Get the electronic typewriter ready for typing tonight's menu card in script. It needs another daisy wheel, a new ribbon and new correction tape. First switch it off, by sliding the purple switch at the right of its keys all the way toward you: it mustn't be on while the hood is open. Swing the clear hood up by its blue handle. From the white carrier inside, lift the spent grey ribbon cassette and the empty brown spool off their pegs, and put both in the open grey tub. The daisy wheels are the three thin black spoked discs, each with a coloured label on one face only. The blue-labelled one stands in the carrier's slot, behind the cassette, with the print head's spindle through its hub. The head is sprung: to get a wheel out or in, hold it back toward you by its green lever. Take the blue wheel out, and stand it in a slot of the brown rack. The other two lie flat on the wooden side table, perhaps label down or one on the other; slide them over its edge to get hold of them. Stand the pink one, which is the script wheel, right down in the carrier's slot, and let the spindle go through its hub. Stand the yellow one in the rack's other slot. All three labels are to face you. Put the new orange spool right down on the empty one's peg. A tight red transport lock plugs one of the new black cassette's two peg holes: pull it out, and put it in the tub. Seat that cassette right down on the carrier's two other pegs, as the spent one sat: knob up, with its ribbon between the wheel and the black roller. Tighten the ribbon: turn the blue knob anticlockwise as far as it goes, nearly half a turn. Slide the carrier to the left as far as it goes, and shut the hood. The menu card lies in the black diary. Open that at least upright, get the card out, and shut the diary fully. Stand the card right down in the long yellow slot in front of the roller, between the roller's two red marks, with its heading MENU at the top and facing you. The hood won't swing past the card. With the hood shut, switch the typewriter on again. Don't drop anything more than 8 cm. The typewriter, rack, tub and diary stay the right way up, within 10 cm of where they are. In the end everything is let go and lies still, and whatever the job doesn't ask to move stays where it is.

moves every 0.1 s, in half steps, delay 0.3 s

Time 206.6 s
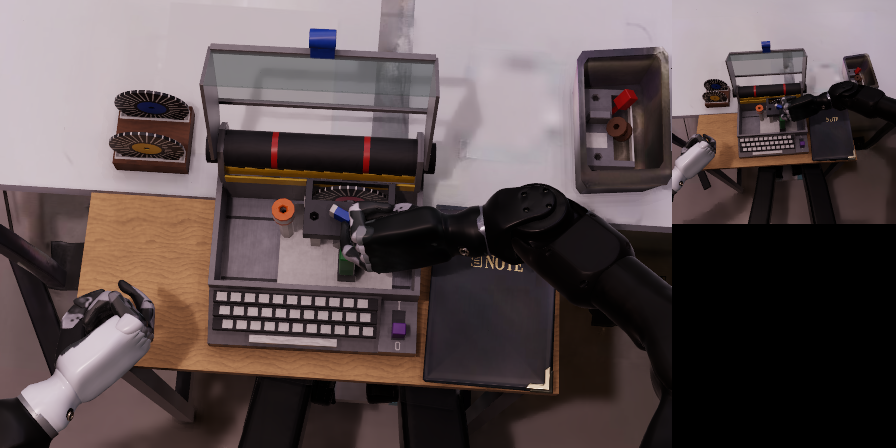C573 R503781341455579542419483445023e577738287 L437775315473536589595498530018e360746249

R504502504
R509502507
R511502511
R511502515
R509502519
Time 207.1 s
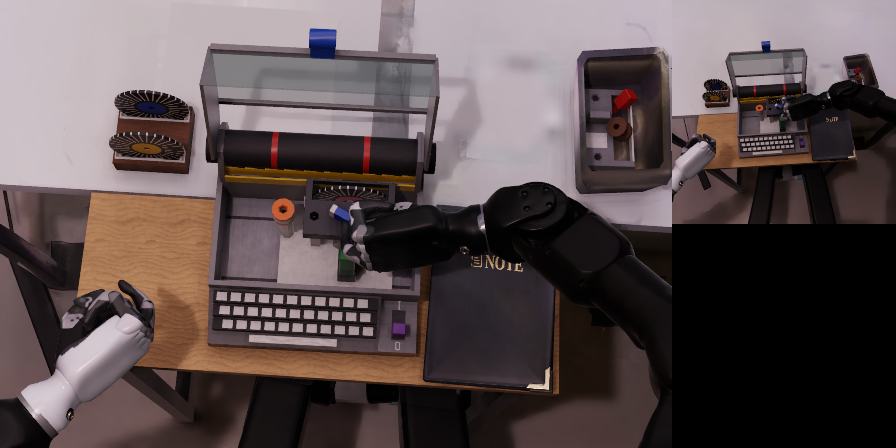C573 R503781341454579541419483444023e577738287 L437775315473536589595498530018e360746249

R508500521
R500500522
R492500521
R475500518
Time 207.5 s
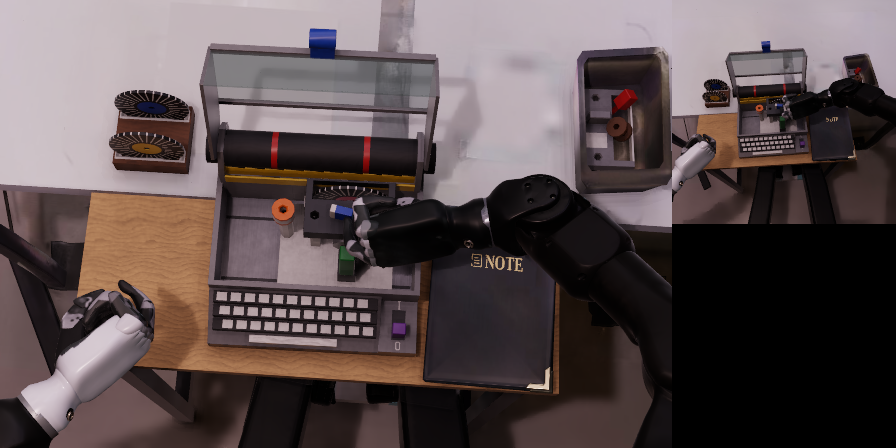C573 R504781343453579541420482443023e575739288 L437775315473536589595498530018e360746249

R467500518502506498500
R463500519502506498500
R463502517502506498500
R479502516502506498500
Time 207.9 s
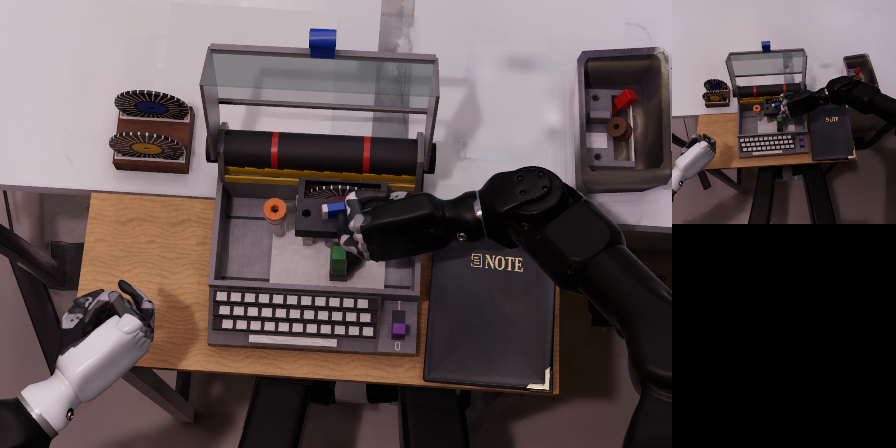C573 R500781344453579540420482442023e571739289 L437775315473536589595498530018e360746249

R481502515502506498500
R481502515502506498500
R479502516502506498500
R491502515502506498500
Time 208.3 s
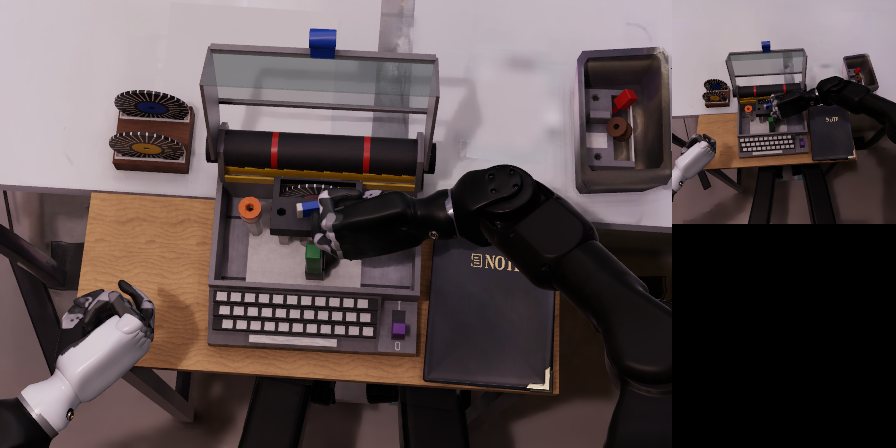C573 R494781344453579540421482442023e567739290 L437775315473536589595498530018e360746249

R493502517502506498500
R493502517502506498500
R491502517502506498500
R491502517502506498500
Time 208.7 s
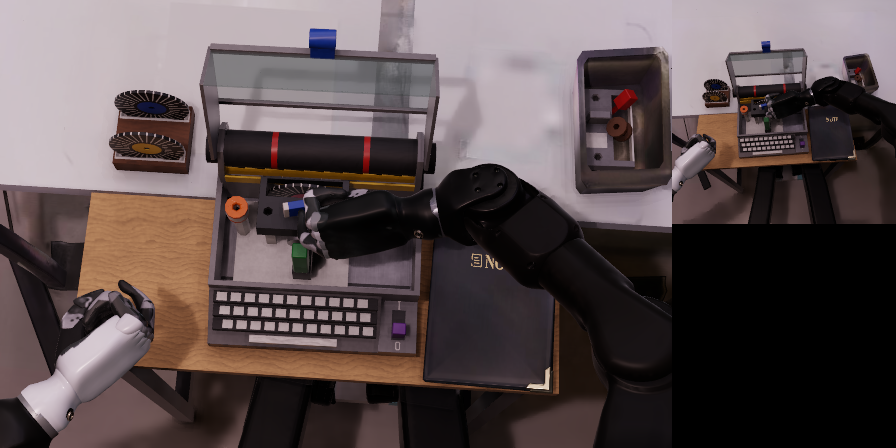C573 R490781344453579540421483442023e564739291 L437775315473536589595498530018e360746249

R491502519502508498500
R491502519502508498500
R491502519502508498500
R491502517504508500500
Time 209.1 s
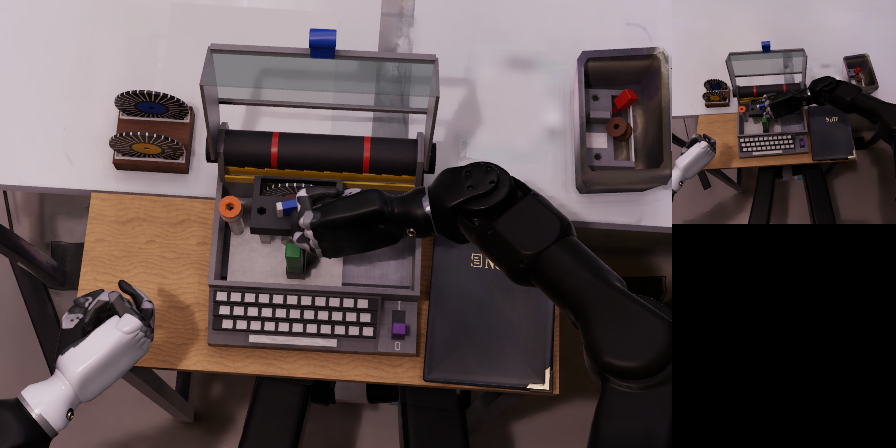C573 R489781345454580539421483442023e563739291 L437775315473536589595498530018e360746249

R491502517504508500500
R491502517504508500500
R493502519504508500500
R493502519504508500500
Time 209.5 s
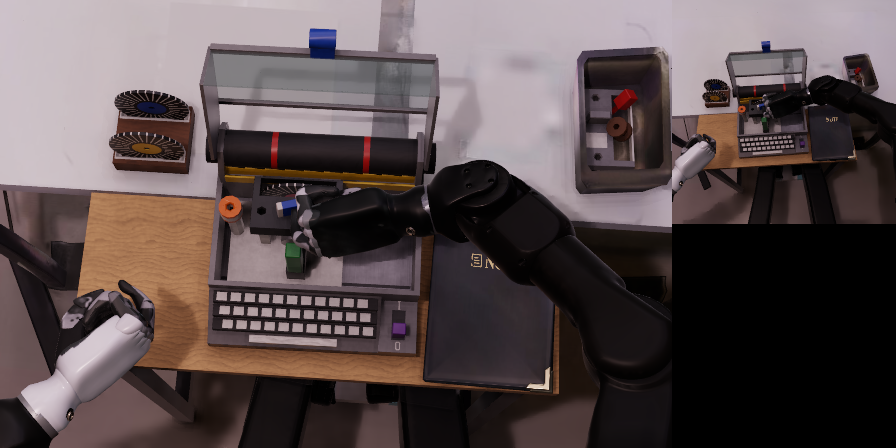C573 R489781345454580539421483442023e563739291 L437775315473536589595498530018e360746249

R491502517504508500500
R491502519504508500500
R493502519504508500500
R491502517504508500500
R491502519504508500500
R491502519504508500500
R491502517504508500500
R497502510504508500500
R498502504504508500500
R500504500504506500500
R502504496
R501504492
R503502492
R508502493
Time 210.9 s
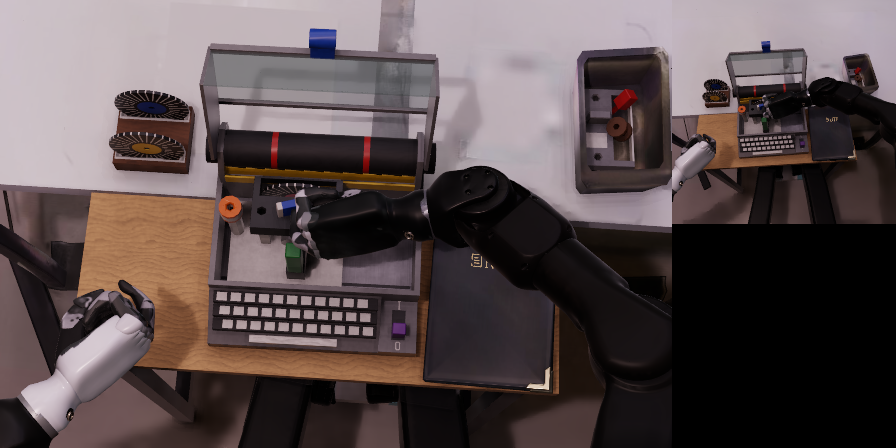C573 R489781344455579541419484444023e564739291 L437775315473536589595498530018e360746249

R514502497
R510502499
R506502502
R504502502
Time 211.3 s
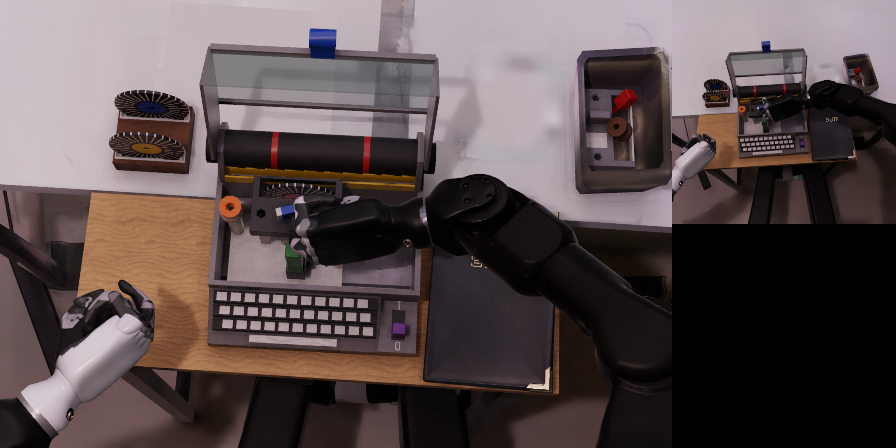C573 R489781343455579541419484444023e566739291 L437775315473536589595498530018e360746249

hold
hold
hold
hold
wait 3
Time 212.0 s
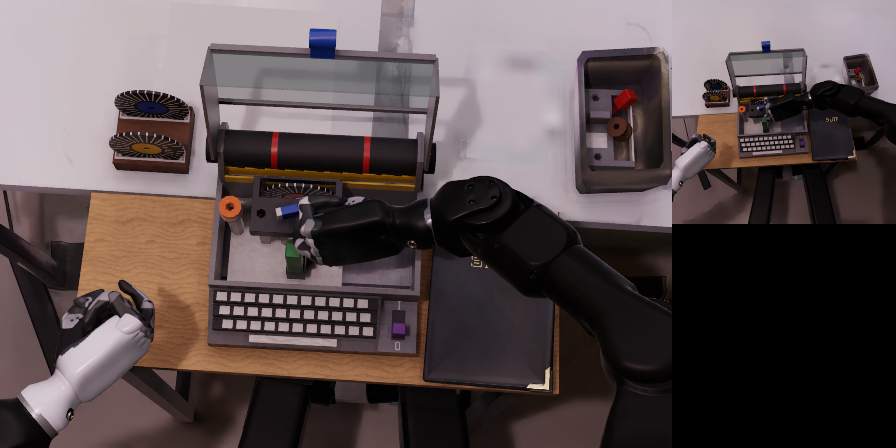C573 R490781343456579542418484444023e566739290 L437775315473536589595498530018e360746249

R496498504
R493496509
R495496510
R495496510
R495496512
R497496514
R495496514
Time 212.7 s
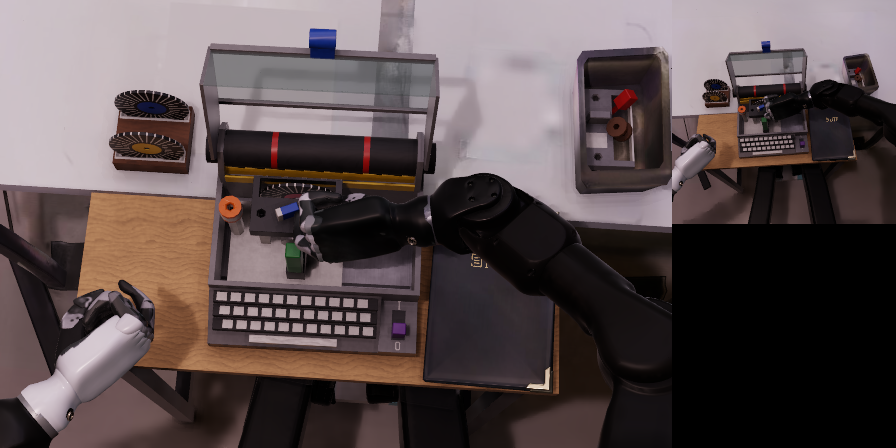C573 R490781344456579542418484445023e565739291 L437775315473536589595498530018e360746249

R495498514
R495498508
R494498502
R494496498
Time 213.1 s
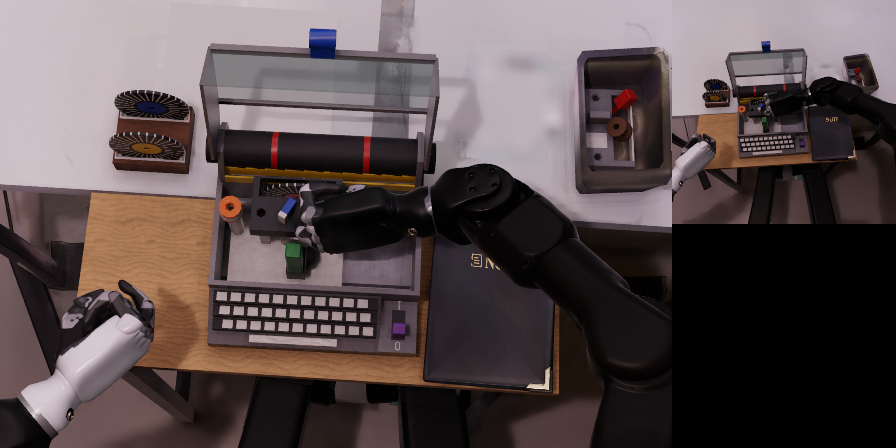C573 R490781347456579542418484445023e563740291 L437775315473536589595498530018e360746249

R496496498
R496496498
R496496500
R496498500
R496498498
hold
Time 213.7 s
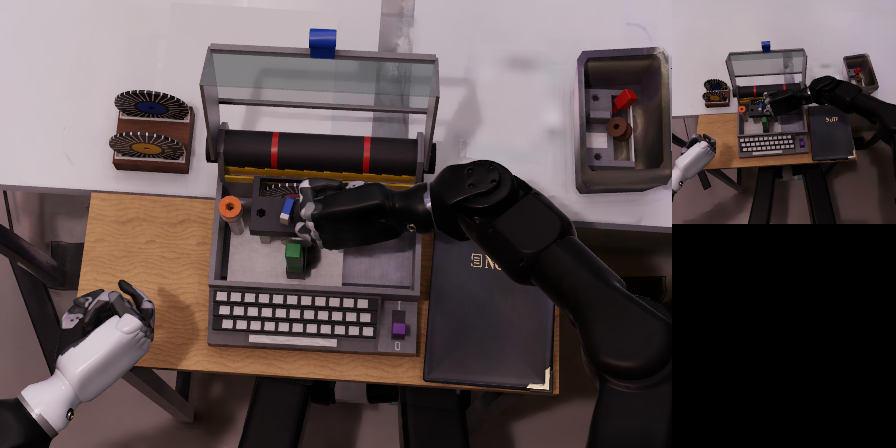C573 R490781347456579542418484445023e562740291 L437775315473536589595498530018e360746249

hold
R496498500
R492500501
R492500501
R492500501
R494500500
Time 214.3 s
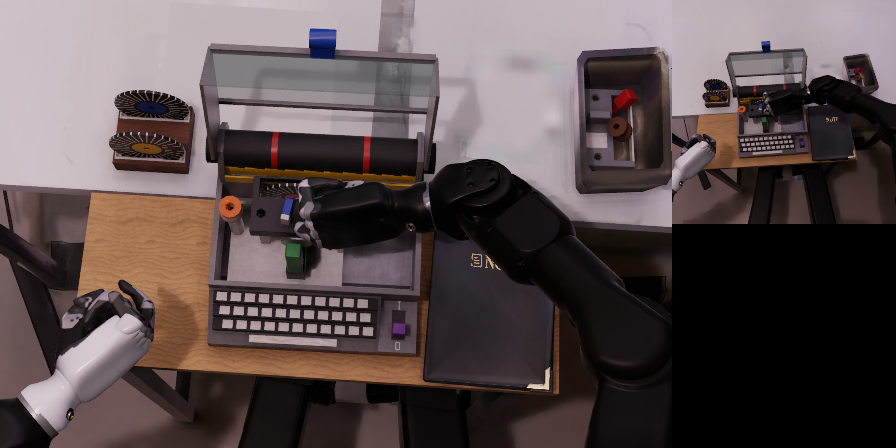C573 R490781347456580542418484445023e562740291 L437775315473536589595498530018e360746249

R492500499
R492500499
R492500499
R492500499
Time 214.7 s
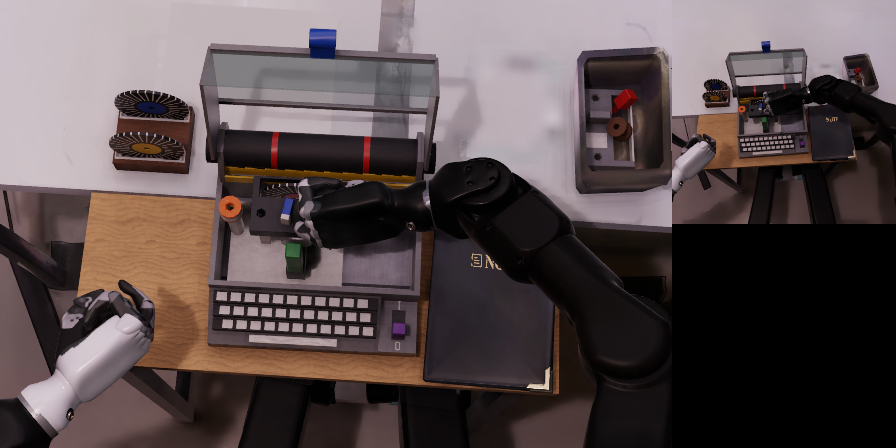C573 R490781348456580542418484445024e562739291 L437775315473536589595498530018e360746249

R494500498
R494500500
R494500500
R494500500
R494500500
R494500500
R516498495500500500524
R537496489500500500524
R535470485500500502514
R527450490500502500505
R523426506506516498500
R515410515510526497500
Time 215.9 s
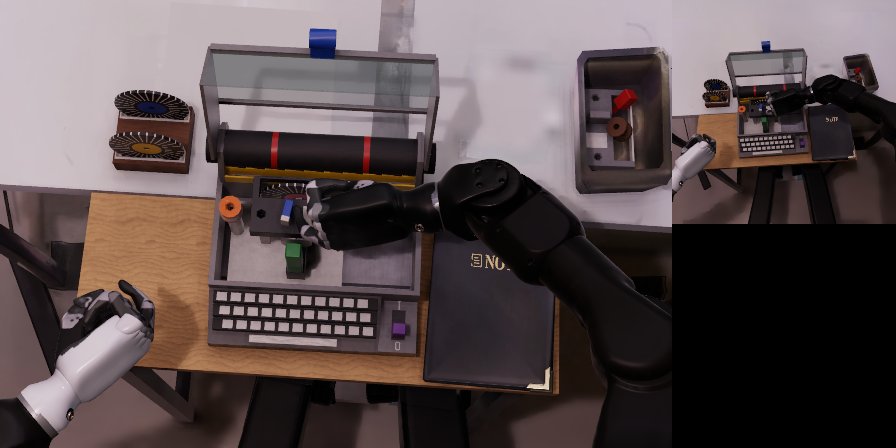C573 R492779345455579541419483443043e566737291 L437775315473536589595498530018e360746249

R509394515510530497500
R507386519512532497500
R504380524514530497500
R502382528514530497500e500410494
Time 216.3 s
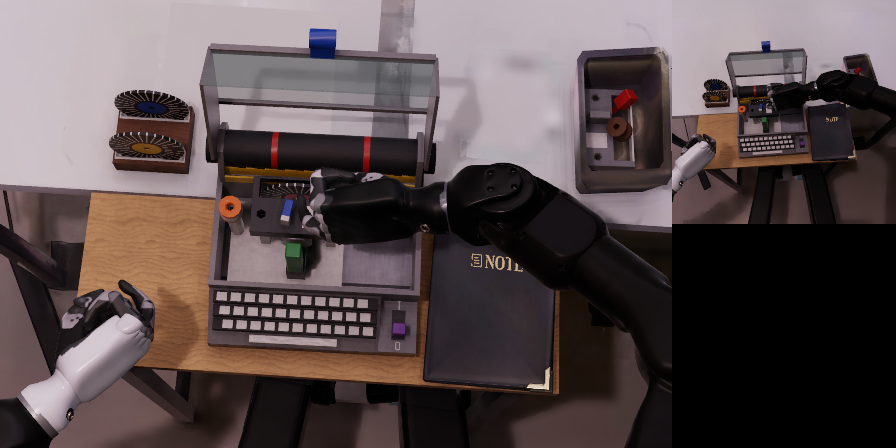C573 R494764346464579550411486457043e573727289 L437775315473536589595498530018e360746249

R499396544514532497500e480418499
R498406558516534495500
R497448564514532495500
R496486558510524497500
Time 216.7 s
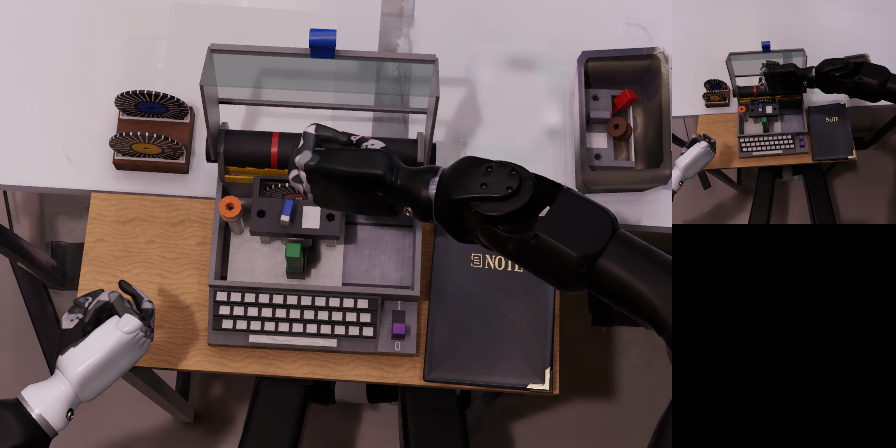C573 R494742352478575562403490477043e573714289 L437775315473536589595498530018e360746249

R498508548506520500500
R503512536504516500500
R502516528502512498500
R504518526502512498500
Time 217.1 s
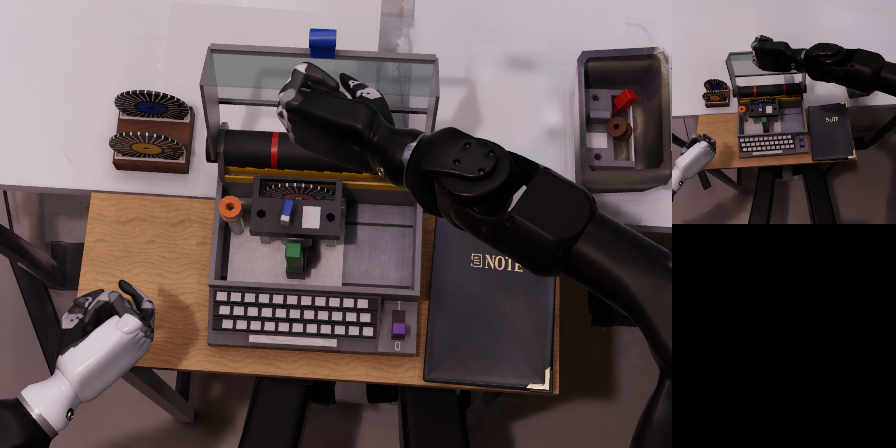C573 R494735362491570571400493495043e567709290 L437775315473536589595498530018e360746249

R504516524502512498500
R503516518502510500500
R505514516502508500500
R505516516500508498500
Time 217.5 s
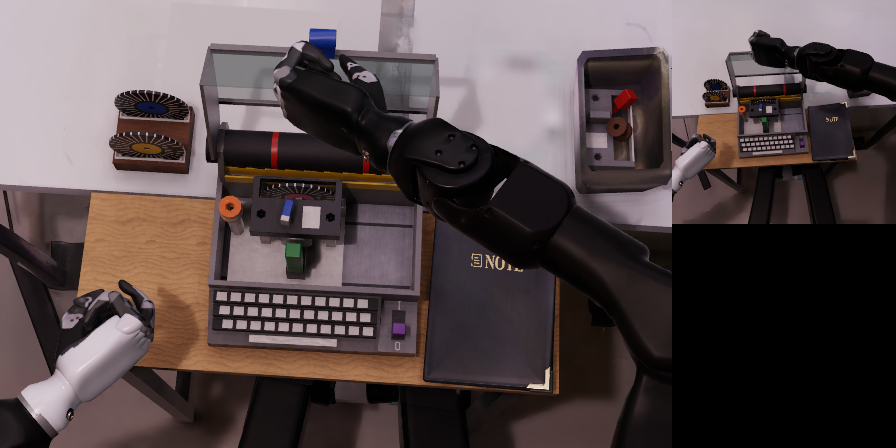C573 R494736367497569573400493502043e563711292 L437775315473536589595498530018e360746249

R507514518502508498500
R505514516502508500500
R507512510
R506510506
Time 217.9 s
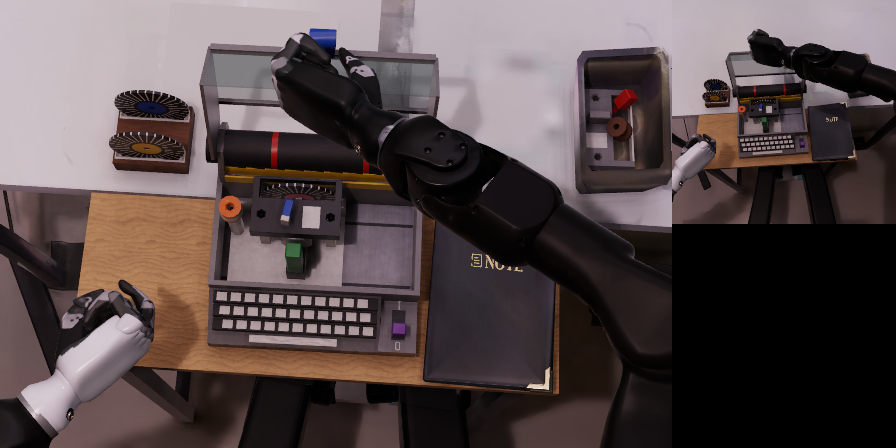C573 R494738370500568574400493506043e561712292 L437775315473536589595498530018e360746249

R506506504
R508506503
R508506503
R508506503
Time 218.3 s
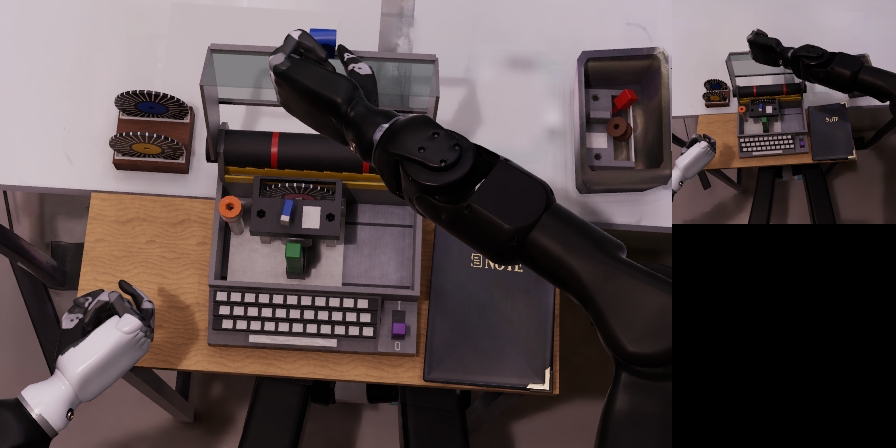C573 R494739370501567574401493508043e560713293 L437775315473536589595498530018e360746249

R506504504
R504502502
hold
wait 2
R501508508
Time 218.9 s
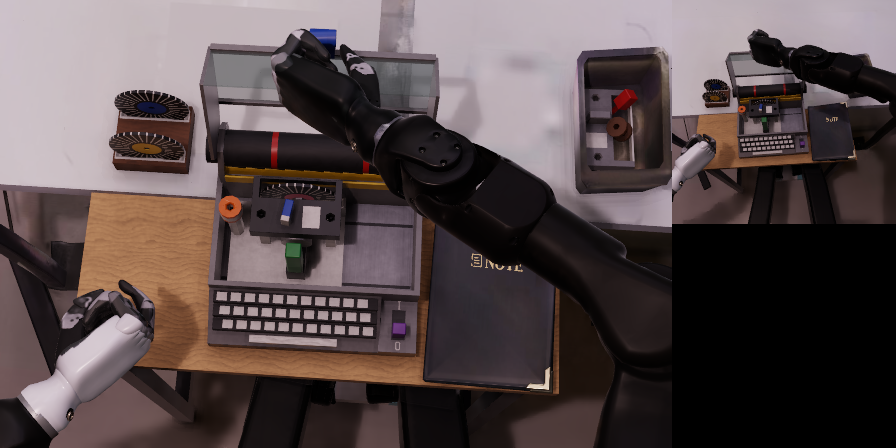C573 R494739371502567574401493509043e560714293 L437775315473536589595498530018e360746249

R501516516
R499518516
R494514506
R494510504
R494510506
R497512510
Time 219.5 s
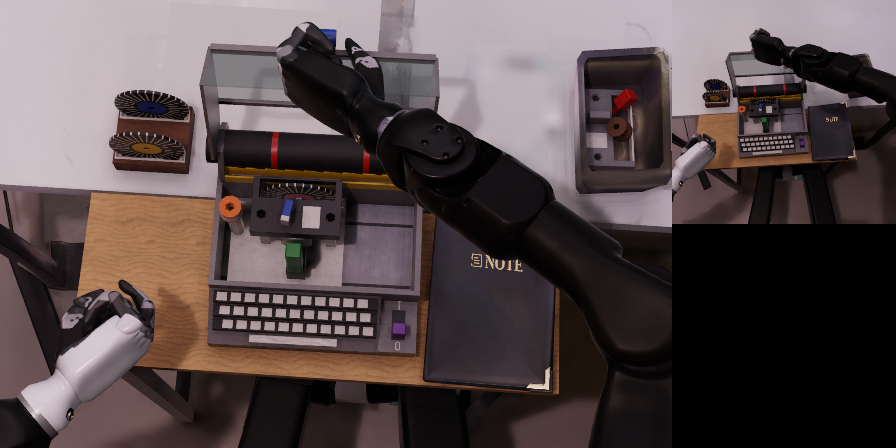C573 R495742374503567574401493510044e558716293 L437775315473536589595498530018e360746249

R497512510
R497512508
R496510504
R494506500
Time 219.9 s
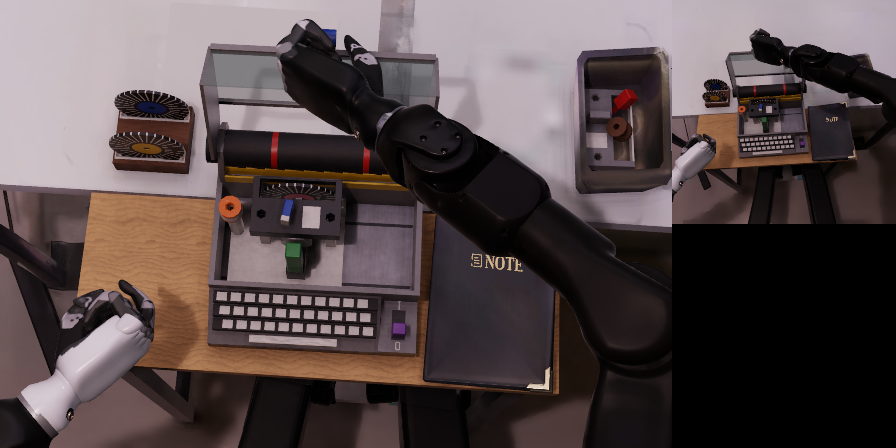C573 R495743376503567574401493510044e557717294 L437775315473536589595498530018e360746249

R494502498
R496500498
R496500498
hold
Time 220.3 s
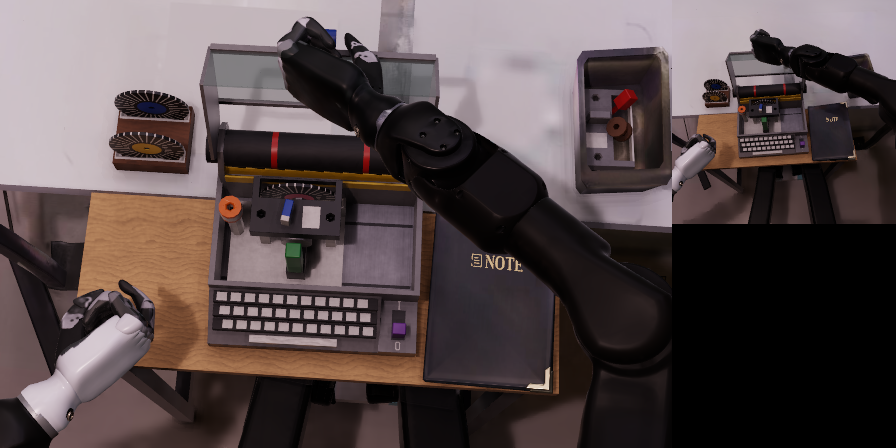C573 R495744377503567574401493510044e556718294 L437775315473536589595498530018e360746249

hold
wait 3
R498496500500500498463
R496492500500500498463
R498494500500500500486
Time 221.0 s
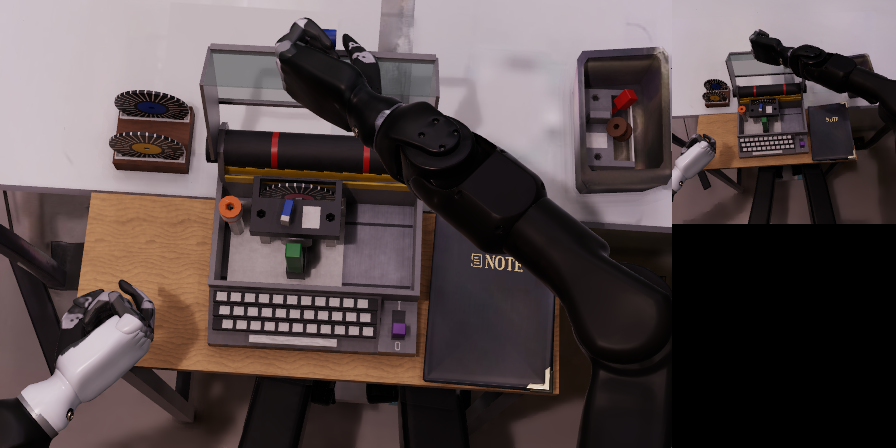C573 R495744376502567574401493509044e556718294 L437775315473536589595498530018e360746249

R498494500500500500487
R498494500500500500487
R498494500
R498494500
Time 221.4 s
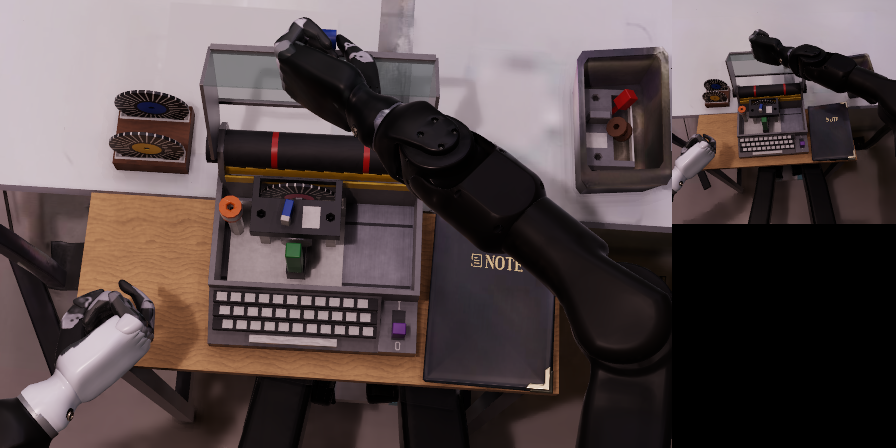C573 R495744376502568574401493509028e555718294 L437775315473536589595498530018e360746249

R498494500
R498494500
R498496500
R500496500
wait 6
R500490472506500500490
R500480442510500499490
R502482446508498501490
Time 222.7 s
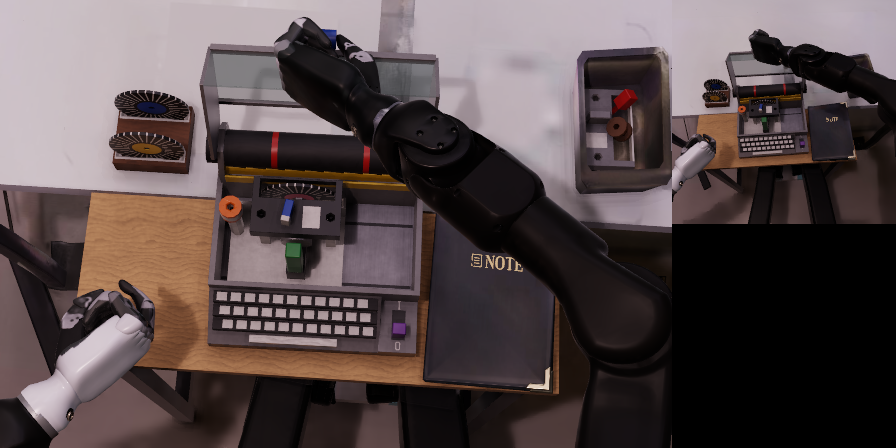C573 R495744376503568573401494509028e557717294 L437775315473536589595498530019e360746249

R504490444506498502490
R503496436508500501490
R504498444506500502490
R502506444506500502490
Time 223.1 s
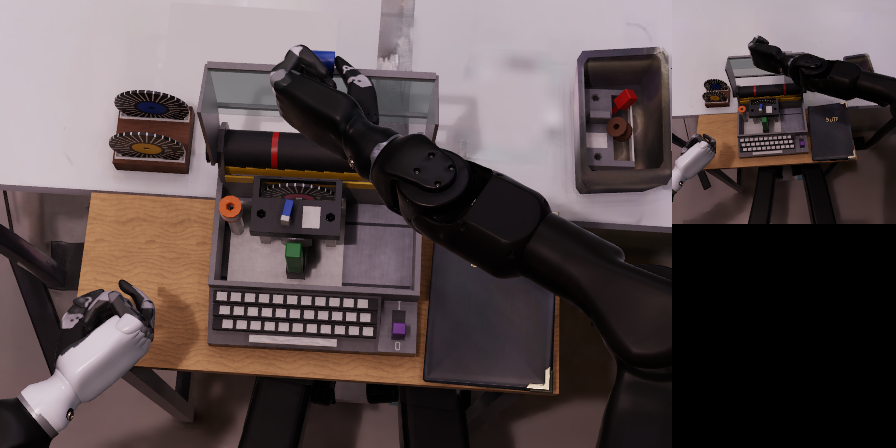C573 R494741366504562578400495509028e562715292 L437775315473536589595498530019e360746249

R501510434508500501490
R502510444506500504490
R500518444506500504490
R497524436508500501490
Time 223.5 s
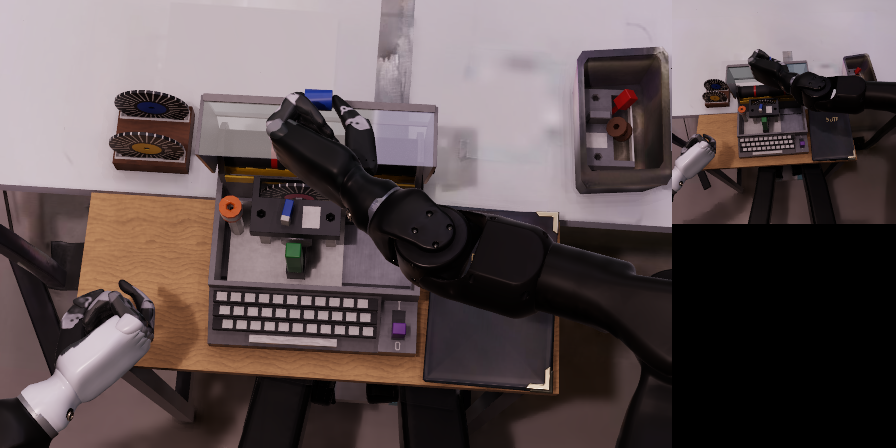C573 R493741353504557582400496508028e567715291 L437775315473536589595498530019e360746249

R498524444e512542499
R498530444504500502490e510556499
R497540436506500504490
R498536446502500504490
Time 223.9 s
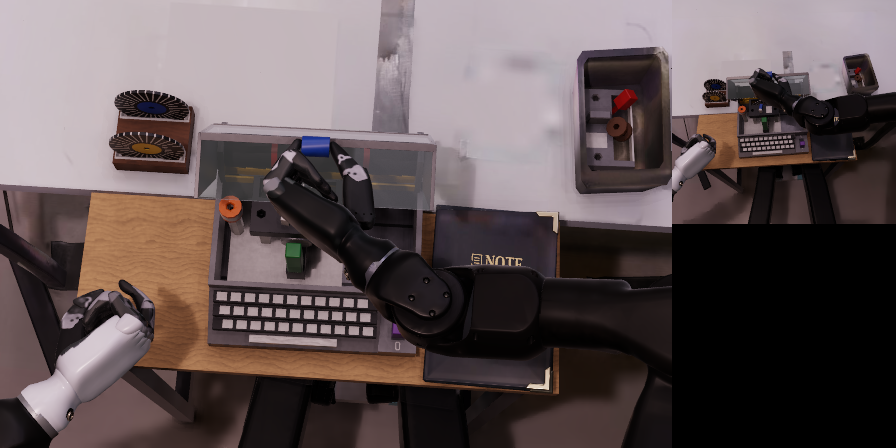C573 R492744342504551586400496508028e569718291 L437775315473536589595498530019e360746249

R498542448502500504490
R498552444506500504490
R498548450502500502490e498570494
R498556452500500502490e499580490
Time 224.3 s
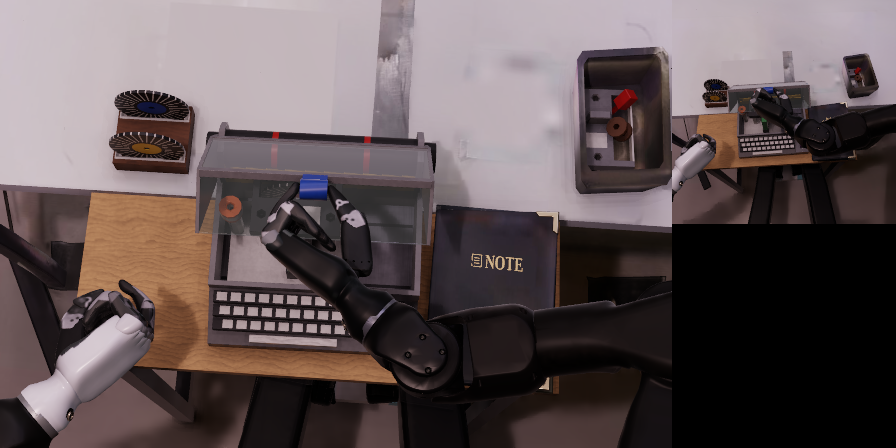C573 R492749332505545589400496507028e569727291 L437775315473536589595498530019e360746249

R498566448504500502490
R497560454
R499568460498500502490
R499568466502500502490e504590472
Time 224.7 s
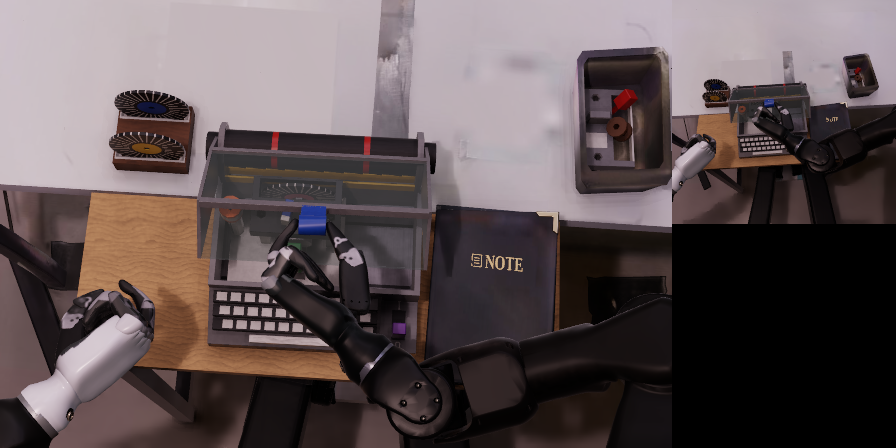C573 R491757324505536593400495507028e568739290 L437775315473536589595498530019e360746249

R499572466500500500490e505594465
R502556476
R501552482494502500490
R501546486
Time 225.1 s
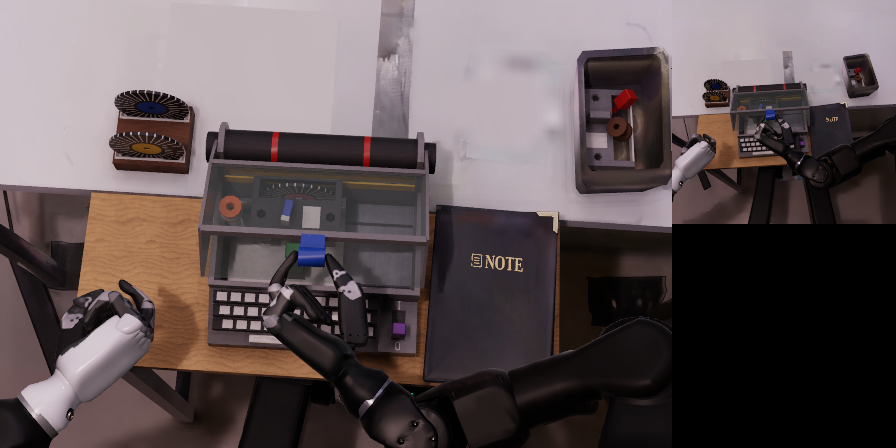C573 R491765318504530595400494506029e567750287 L437775315473536589595498530019e360746249

R499546484498500500490e506554471
R499540486e506552471
R501542488
R499536490496500500490
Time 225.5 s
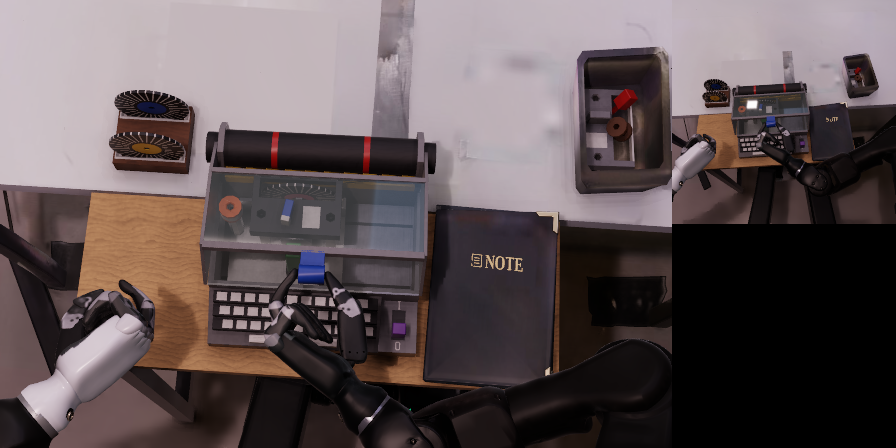C573 R491770316504529596400494506029e568759284 L437775315473536589595498530019e360746249

R499532490
R499532490
R499530490498500498490e501530480
R499524492e501526484
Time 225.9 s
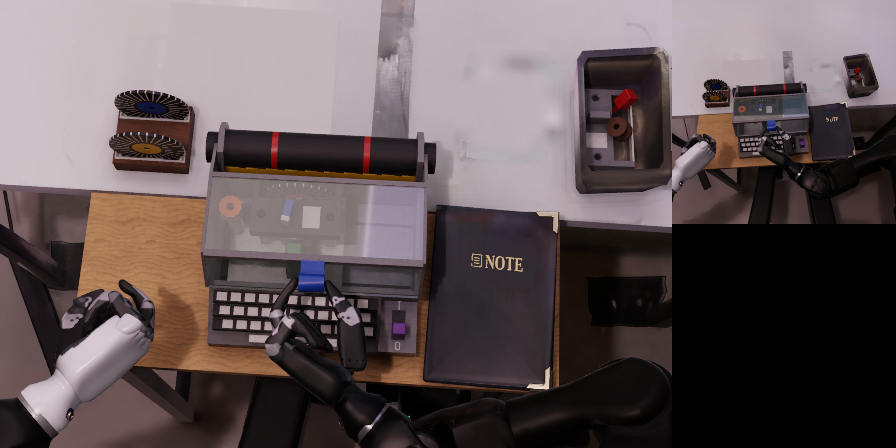C573 R491774314504528596400493506029e568764280 L437775315473536589595498530019e360746249

R500520494
R500514494
R500512494
R500512496
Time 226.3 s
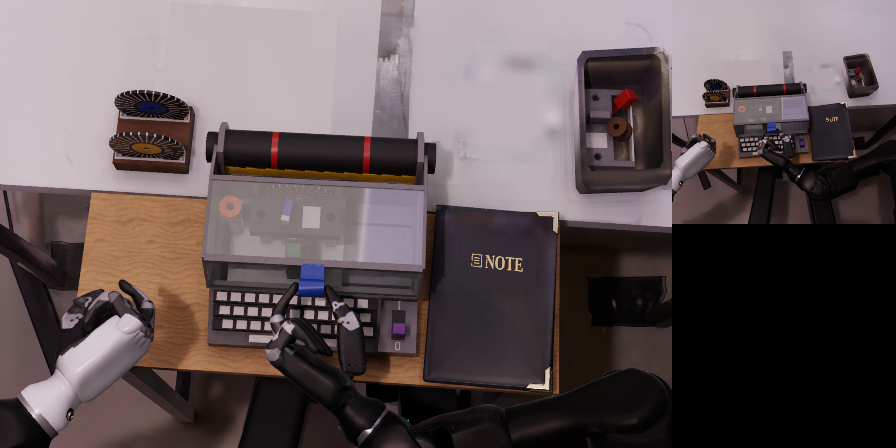C573 R491777314504528596400494506029e569767279 L437775315473536589595498530019e360746249

R500512496
R500508496
R500506496
R500504498
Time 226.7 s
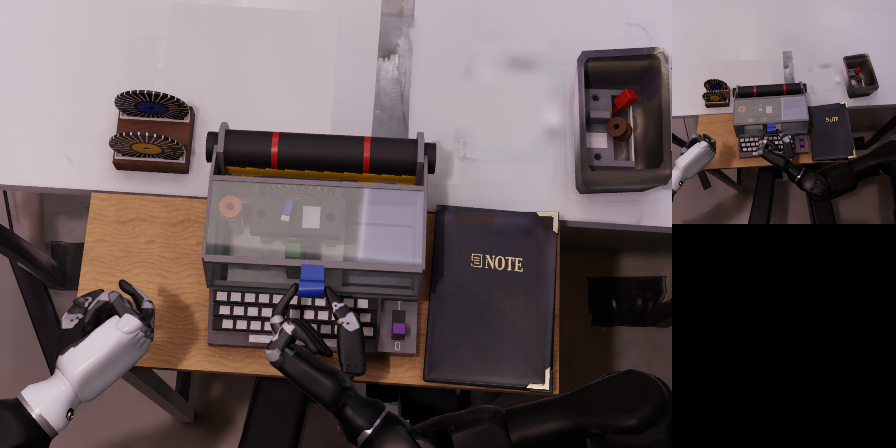C573 R491777314504528596400494506029e569767278 L437775315473536589595498530019e360746249

hold
hold
hold
R500500500498500500535 L498500500500500502537
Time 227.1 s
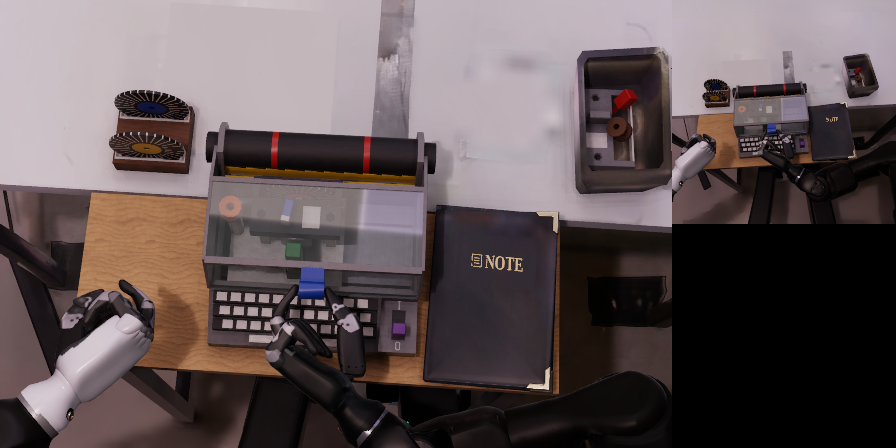C573 R491778314504529596400494506029e569768278 L437775315473536589595498530019e360746249

R500500500500500500535 L498500500500500502537
R500500500500500500520 L500500500502500500519
R500498500500500500505 L500500500502500500505
hold
hold
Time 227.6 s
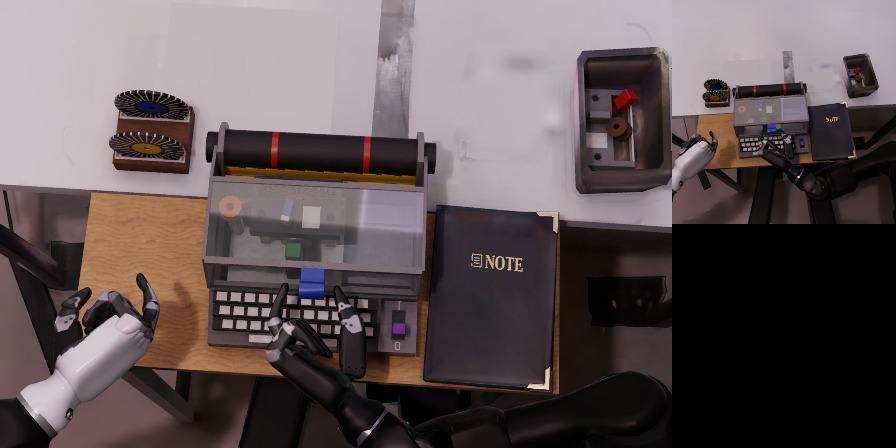C573 R491778314504530595400494506052e568768278 L437775315472535589595498530052e360746249

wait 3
R498494478
R497486456
R503488454495498508500 L527510492500504502500
R509498461489498513500e518530471 L555518484502508504500
R516504475489500513500e524532466 L565520479500510502500
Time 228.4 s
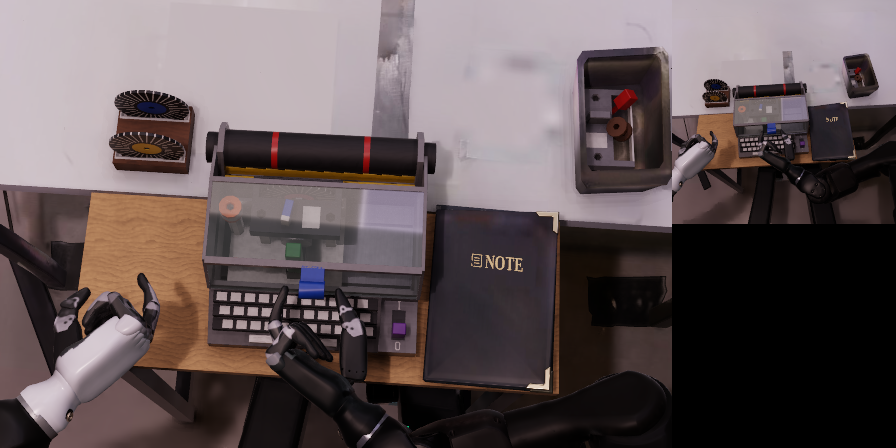C573 R491777310505529595400495507052e569769277 L436775315472535590595498530053e361748250

R524510478485502515500 L568522477500510502500
R531514480483500515500 L571520479502510504500e540556527
R535514481483500517500 L578524474502512504500e546560527
R527514488489502511500e532518468 L553518482500508500500
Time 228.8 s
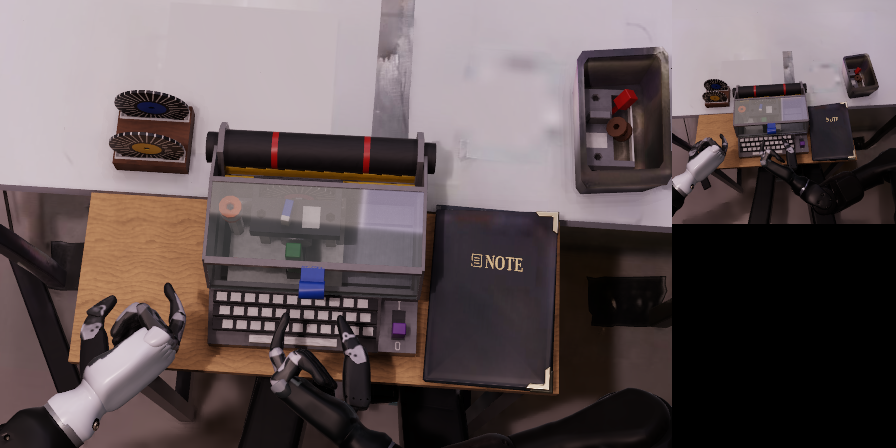C573 R493776304501536593401486506052e572773273 L446778312475532591596499527053e365754253

R531516488487502511500e537518461 L553518482500508500500
R539520483483500517500 L561522481502508504500
R549522482483502517500 L574526474500510504500
R539520489489502509500 L555518482500508502500
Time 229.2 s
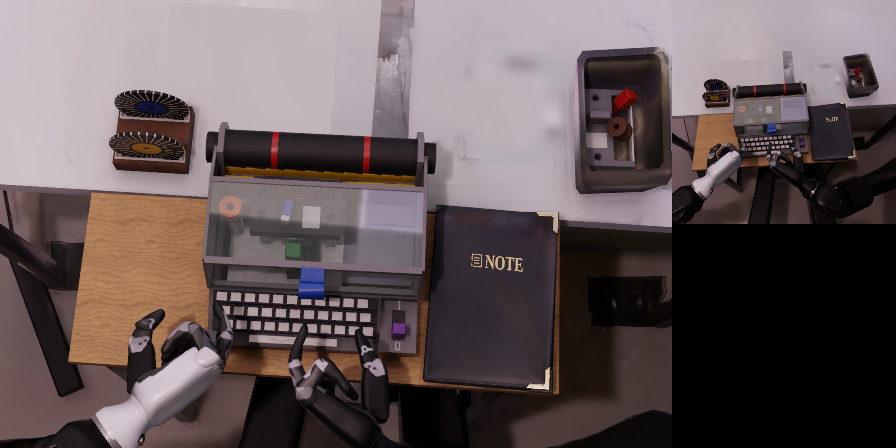C573 R498778301496544590403477507052e578775267 L457781309479529593598501521053e373762258

R539522487489502511500 L553516482502508502500
R547524484485502517500 L561518481504506506500
R557532480483502517500 L574524476502508506500
R545526487489502509500e543516433 L557514482500508502500
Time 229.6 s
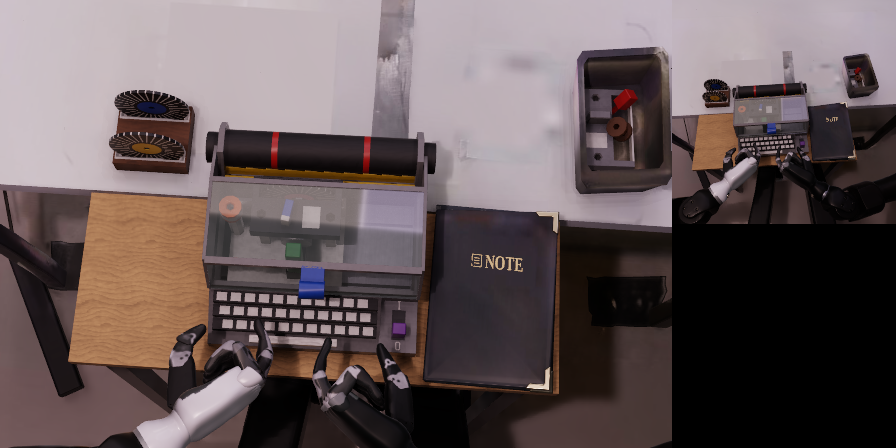C573 R505781299490551585406467509052e586777260 L468785305484528595599502516053e381770262

R549528486489504509500e542520419 L553514482502508502500e546510529
R556532478485506515500 L559518482504508506500e557510532
R566538473483506517500 L574518476504510506500
R549530484489504511500e535502431 L557510484504508502500
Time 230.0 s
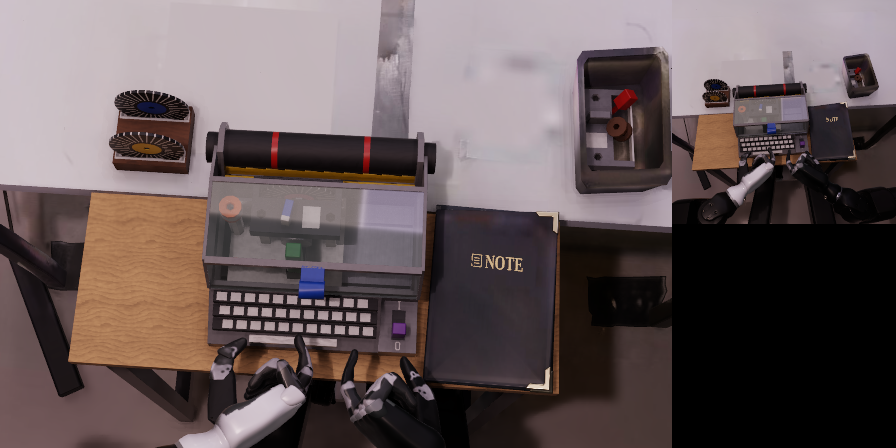C573 R513784296483556581411457511052e594777250 L479789301486526596599505513053e391775265

R553530486491504509500e532502423 L555514482502506502500
R560534477487504515500 L561518481504506506500e564506527
R572540475483506517500 L574522474504510506500e576502530
R555532482489506511500e517506406 L557508482504508504500
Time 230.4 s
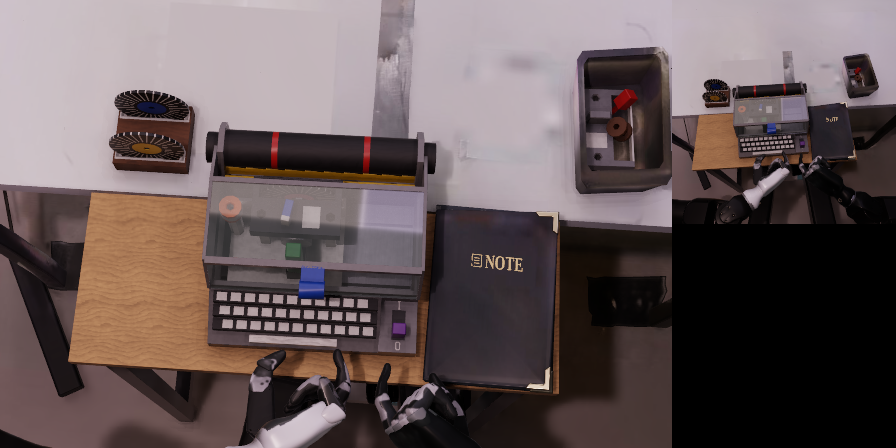C573 R522789293476559577416447515052e601778236 L490792297490523597599507509053e401778269

R555534478491506511500e509508407 L553508484504506504500
R558538474487506517500 L563516479506506504500
R570544471485508517500 L572522475506508506500e577504514
R553534478491506511500 L555516478502506504500e560492520
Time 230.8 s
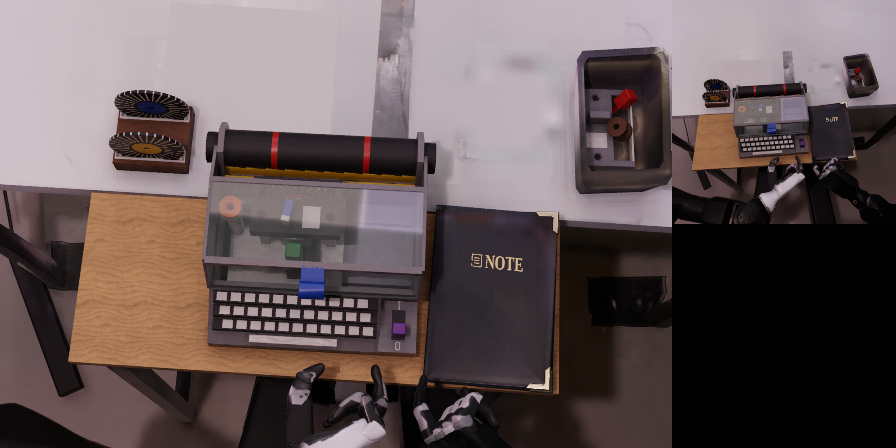C573 R532794290470561573423439519052e605779220 L501796294493520598599510505053e412780273

R553534480491506511500 L555510482504508504500
R557534480491506517500e498496440 L563514481506506506500
R567540479491506517500e496496440 L572520477507506508500
R549536480491506511500 L555512480504506504500e560496503
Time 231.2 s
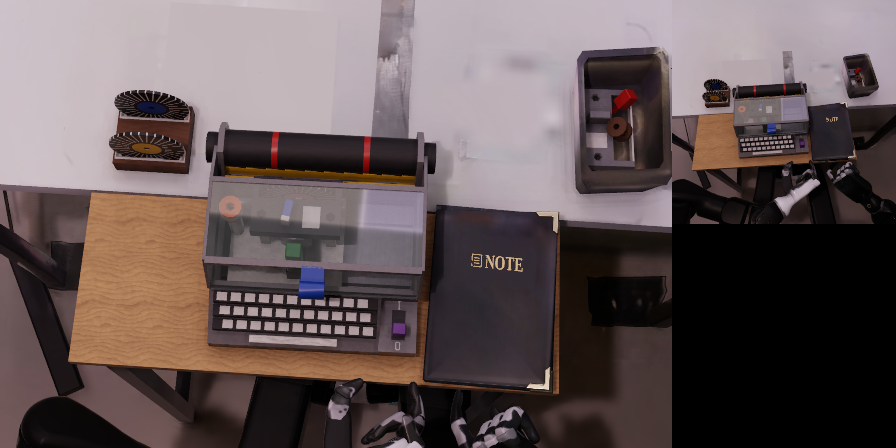C573 R542800286464562569432432525052e606778207 L512799290497517599599513501053e424781274

R545534485491506513500 L555514482506506504500e560492503
R545530487493504519500 L559514488508504505500
R549530490495506514500e481510461 L561514485506504506500
R541526491495504510500e475516460 L551512486504504506500
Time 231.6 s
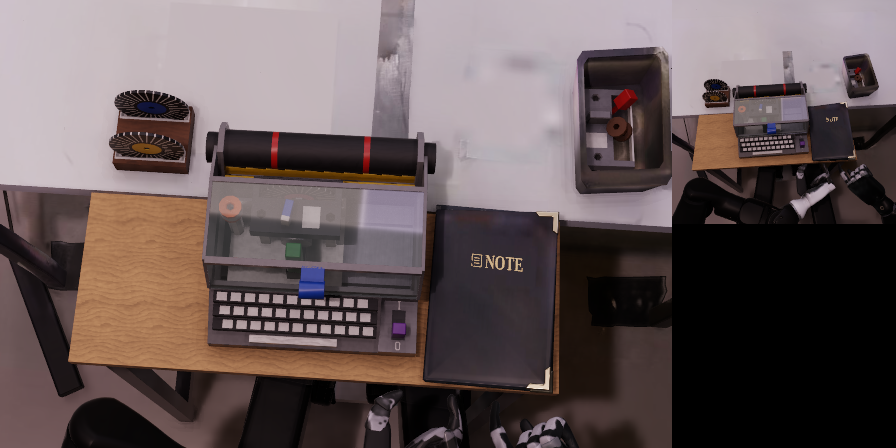C573 R552806282458560568442425531052e605778199 L523803286499513599599516499053e435782273

R523520492495506508500 L531508492
R518518497495504510500 L526506496504502504500
R518512501497502512500 L524508500506500506500e534488501
R520512504499504510500e475520482 L526506498506500506500e534486503
